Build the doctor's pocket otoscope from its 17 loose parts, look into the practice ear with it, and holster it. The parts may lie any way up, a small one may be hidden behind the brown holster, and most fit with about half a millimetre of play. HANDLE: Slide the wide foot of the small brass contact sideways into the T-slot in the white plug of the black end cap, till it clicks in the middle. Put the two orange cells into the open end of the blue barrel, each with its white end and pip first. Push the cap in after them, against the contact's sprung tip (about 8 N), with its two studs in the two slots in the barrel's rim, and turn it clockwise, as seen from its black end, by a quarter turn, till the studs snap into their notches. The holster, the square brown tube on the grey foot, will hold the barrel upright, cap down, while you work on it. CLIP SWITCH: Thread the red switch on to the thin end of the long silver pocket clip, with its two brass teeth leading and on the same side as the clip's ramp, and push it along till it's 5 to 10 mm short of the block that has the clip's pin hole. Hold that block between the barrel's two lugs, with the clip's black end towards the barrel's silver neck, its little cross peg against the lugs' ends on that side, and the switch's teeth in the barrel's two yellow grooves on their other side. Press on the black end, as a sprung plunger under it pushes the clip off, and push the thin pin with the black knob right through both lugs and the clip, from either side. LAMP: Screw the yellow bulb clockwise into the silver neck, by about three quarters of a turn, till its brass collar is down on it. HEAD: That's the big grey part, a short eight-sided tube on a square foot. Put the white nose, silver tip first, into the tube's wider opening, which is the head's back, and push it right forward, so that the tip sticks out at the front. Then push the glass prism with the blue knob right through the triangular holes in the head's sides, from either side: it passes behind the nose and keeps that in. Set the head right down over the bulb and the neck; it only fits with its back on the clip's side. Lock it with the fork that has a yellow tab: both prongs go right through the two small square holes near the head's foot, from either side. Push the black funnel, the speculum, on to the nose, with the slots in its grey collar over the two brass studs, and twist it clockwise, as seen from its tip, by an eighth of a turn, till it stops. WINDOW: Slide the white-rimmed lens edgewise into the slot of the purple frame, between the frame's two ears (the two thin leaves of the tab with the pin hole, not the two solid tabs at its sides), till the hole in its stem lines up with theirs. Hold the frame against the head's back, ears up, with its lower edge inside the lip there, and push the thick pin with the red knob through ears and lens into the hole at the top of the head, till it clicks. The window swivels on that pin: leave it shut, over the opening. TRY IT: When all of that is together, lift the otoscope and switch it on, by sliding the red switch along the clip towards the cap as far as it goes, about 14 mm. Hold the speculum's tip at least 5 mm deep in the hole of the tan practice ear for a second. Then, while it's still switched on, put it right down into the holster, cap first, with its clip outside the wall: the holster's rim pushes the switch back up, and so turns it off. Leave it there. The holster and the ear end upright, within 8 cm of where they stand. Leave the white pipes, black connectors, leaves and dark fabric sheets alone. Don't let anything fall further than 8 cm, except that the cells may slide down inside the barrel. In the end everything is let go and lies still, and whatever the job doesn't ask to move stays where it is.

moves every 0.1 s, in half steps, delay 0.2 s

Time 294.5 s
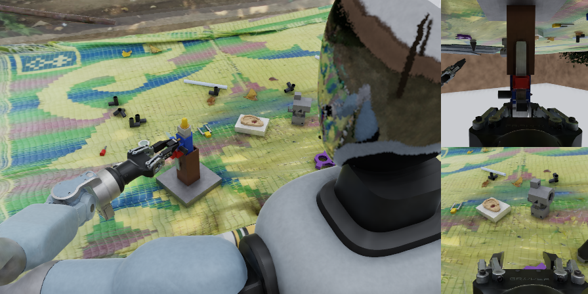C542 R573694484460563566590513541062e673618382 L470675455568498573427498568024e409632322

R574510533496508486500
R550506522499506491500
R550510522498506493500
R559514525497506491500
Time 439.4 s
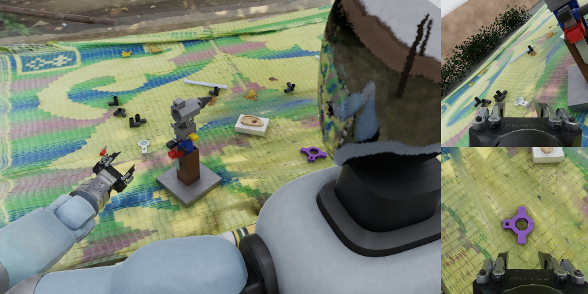C542 R583706485461590518537497593047e639577412 L431695461516532593575557467048e407627310

R507490496504500514500 L504528526498476472500
R503492497506500514500 L504528526497476474500
R505494497506500514500 L508526528498474472500
R507498496506502514500 L512526529498474472500
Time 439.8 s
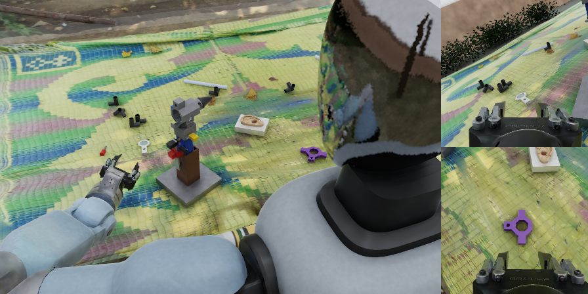C542 R585704484451585521537498593047e647580408 L430701466505531595590540482048e408632317

R502500499504500514500 L516528530498476472500
R501508498505500512500 L516528530498476472500e520550531
R495518503505500510500e515530498 L517530534498476472500e524554537
R493524504503500509500 L518534537498476472500
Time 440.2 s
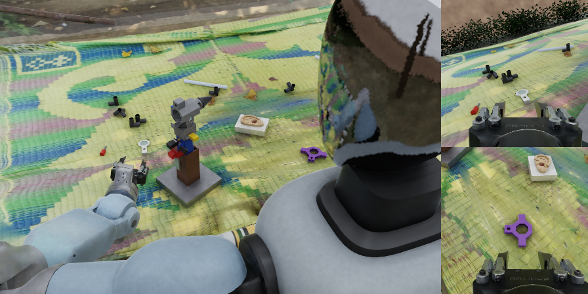C542 R586704484443578525537498593047e652584405 L432707472494533594598520500048e411639324

R495516503502500507500 L511520524500486485500
R497510503 L504516520500492494500
R495508503501502502500 L495522522499492496500
R495508503 L503522526500496494500
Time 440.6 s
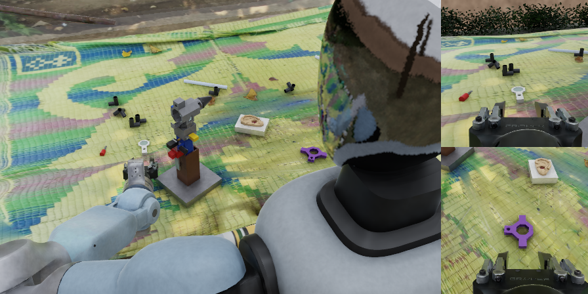C542 R585707484439575526537498593047e654589405 L435712478486535593599505513048e415647331

R498508501501500502500 L499520518499496496500
R498506501 L495514515
R498504501 L502512513501496496500
R497502503501500502500 L500512513
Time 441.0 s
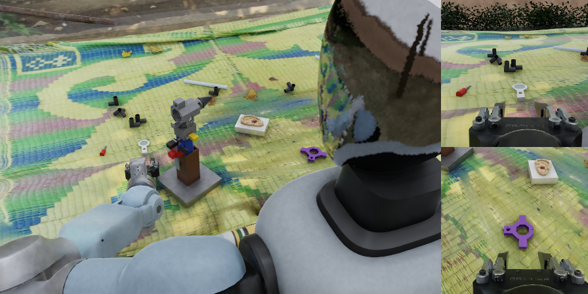C542 R584709484438574527537497593047e653590406 L435716482484536592599502516048e417650335

R497502503 L501512511
R499506502 L499510510499498498500
R498504501499502502500 L499508510
L500504506
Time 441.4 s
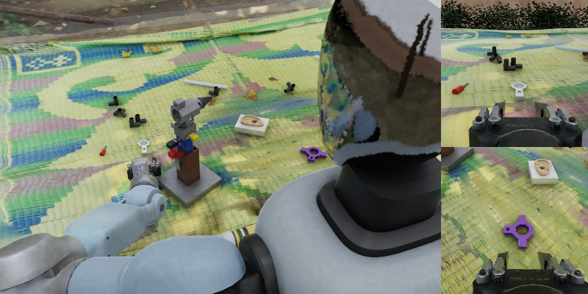C542 R584710485437573527537497593047e653591407 L435718484483536592598501518048e419652338

Le505510497
Le503510497
hold
hold
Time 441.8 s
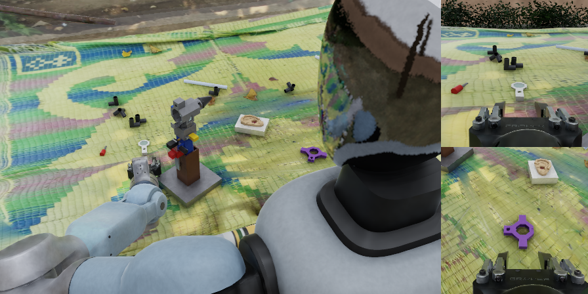C542 R584710485437573527537498593047e653591407 L435719485483536592598500518048e420653338

hold
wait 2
R491508503499500502487 L498506512500498500486
R484518505501500502487 L495510524500498500486
R481524507499500502490 L494510527502500501490
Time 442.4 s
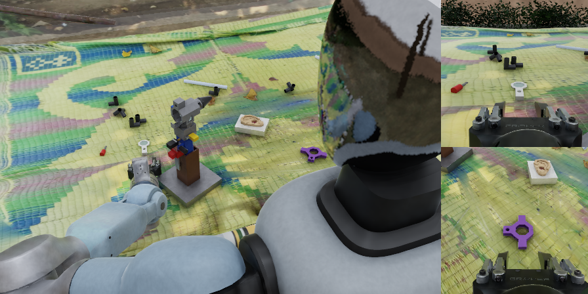C542 R584710485437573527538498593047e653591407 L435719485483537592598500518048e420653338

R479526506 L487506528
R488514505 L490500518
R491512503 L492498519
R488514505 L494502521
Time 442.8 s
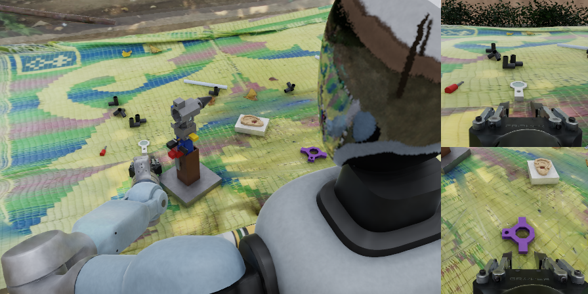C542 R580714486436571528538499592035e650593411 L435722490483536592598500518034e423655342

R487516502499498502500 L494502521
R493508502 L495500511
R495508503 L493498510
R491508503 L496498513
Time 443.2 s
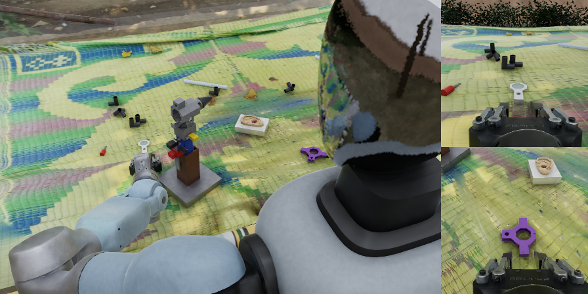C542 R577717487435571527538499593035e648595413 L434723493483536592598500518034e424656345

R489510503 L495498515
R491512503 L495500515
R491508501e501510502 L495500511
R496504501e505508497 L496500505
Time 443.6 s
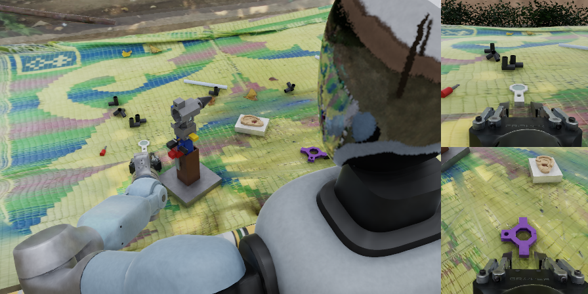C542 R576719488435571527538499593035e646596415 L434723495483536592598500518034e425657346

L498500501
L498500501
hold
hold
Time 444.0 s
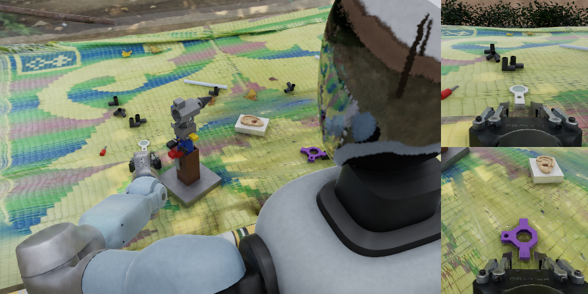C542 R575719488435571527538499593035e646598415 L433723496483536592598500518034e426657347

R502500501500500500465 L498500499500500500466
R502500501500500500465 L498498499500500500466
R501500498500500500478 L500498500500500500478
R499500498500500500485 L500500500500500500486
R499500498500500500485 L500500500500500500486
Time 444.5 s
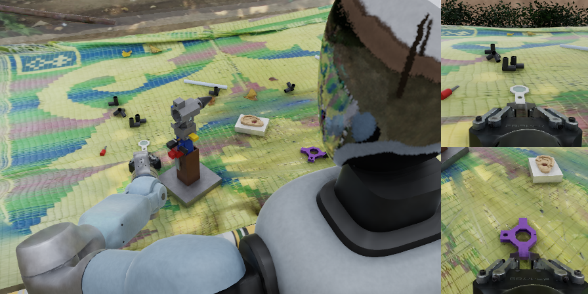C542 R575719488435571527538499593015e646598415 L433723496483536592598500518015e426657347

R499500498500500500485 L500498500500500500486
hold
hold
hold
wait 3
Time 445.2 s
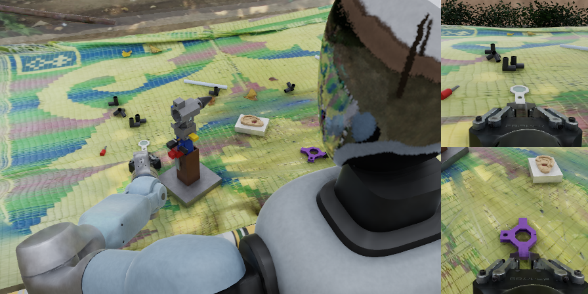C542 R575719488435571527538499592015e647598415 L433723496483536592598500518015e426657347

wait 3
R497492497499500502490 L498474487
R494484494499502504490 L496446474502504501490
R492480493 L496428472502506501490
R490478493501502504490 L499434462502506499490
R490478493500502506490 L503440455505508497490
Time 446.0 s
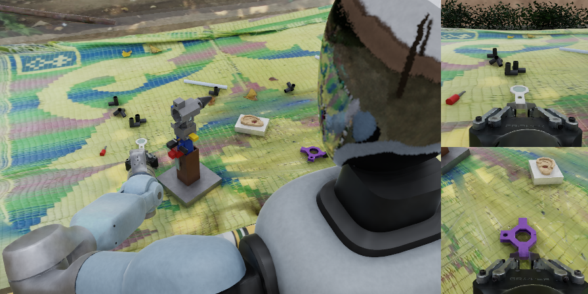C542 R575718487434570527539500592015e648597413 L432717493484536592598501517015e422653342

R490480491 L501448448504508499490e472480435
R494488494 L503468470504506499490e486494458
R491484495501500504490 L509472465502508499490
R494482494 L507464450502510499490
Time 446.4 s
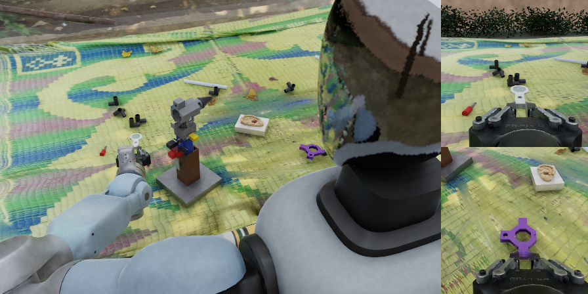C542 R573714485433569528540501592015e650596411 L431706484488534593599500513015e415647331

R490480493499502504490 L499454441504510499490
R491486495e514504488 L506472466504506499490
R492490493500502506490e514508488 L509474465504506499490
R486488491500502508490 L513464452504510499490
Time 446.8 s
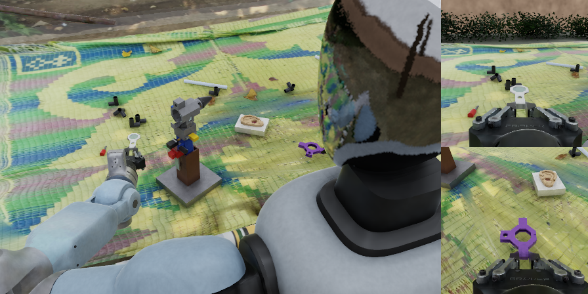C542 R572711484432567528540503592015e652595409 L431699475493532595600500507015e411642321

R484490485498502508490 L504456439504512501490
R490492493 L509472465502508501490
R490492493501502504490 L511472466502508501490e496484457
R486490490500504506490 L517464453504514499490e496476444
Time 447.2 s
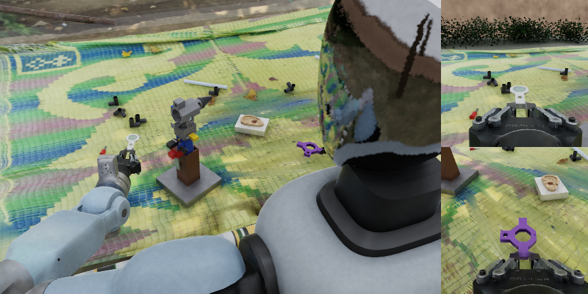C542 R570709482429565528541505591015e654596407 L432692466499530595600500501015e409636311

R482490484498504508490 L510458440504514501490
R488492490498502506490 L509476463502508501490
R488492492500502506490 L517472465504510501490
R484490491500502508490 L523464453504514501490
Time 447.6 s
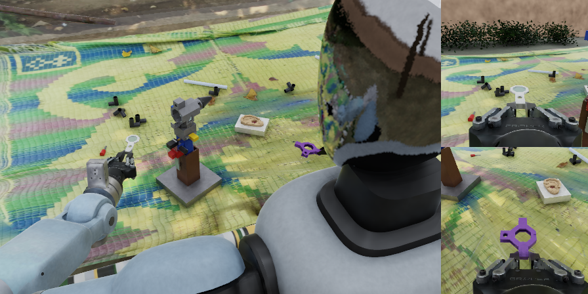C542 R568708479428563529543507590015e656596406 L434686457507528596600500493015e409630301

R481490486500502508490 L516458442503514503490
R488494490e512512489 L515474465502510501490
R488494490498502506490e514512488 L519474466501510502490
R486490490498504508490 L529466454503514505490
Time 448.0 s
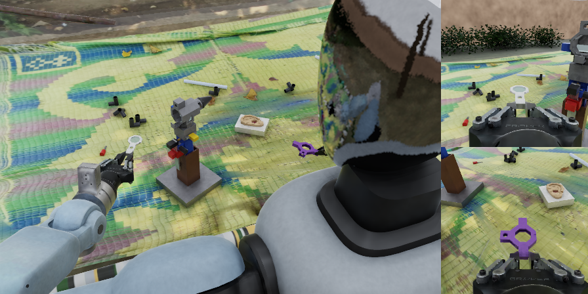C542 R565707477425559530544509589015e657597404 L437679448515526595599502484015e409623293

R483490486498504508490 L527458446505516506490
R488492490 L520474469501510502490
R488490492500502506490 L524476470501510504490
R486486491500504508490 L538468459502516507490
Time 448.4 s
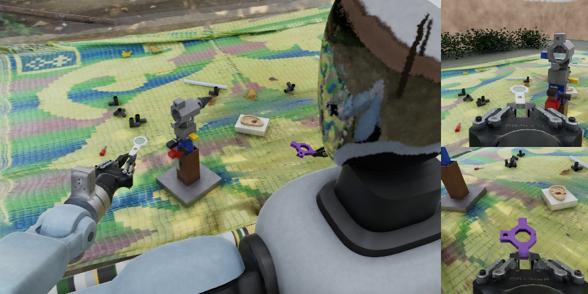C542 R564706475424557531545512588015e659599402 L442673440522525594597505476015e410616286

R483486488500504508490 L538458451502518507490
R488490492 L525472472501512504490
R490490493500502506490 L530474476502510507490
R488486492500502508490 L548472467501516511490
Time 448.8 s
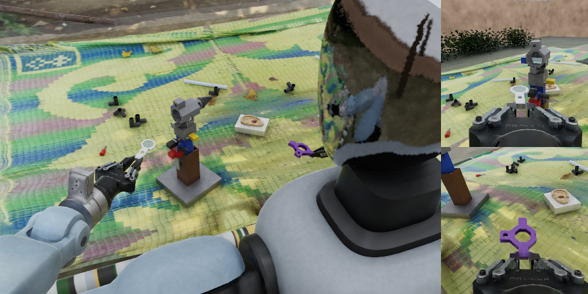C542 R561704473422554532546515587015e661600401 L448668432531527591594508466015e413609279

R485486489498504508490 L556466461499518510490
R488492492 L534478479500510506490
R488490492500502506490 L542482486500510508490e506482495
R488486492500502508490 L558482480498514512490e503482497
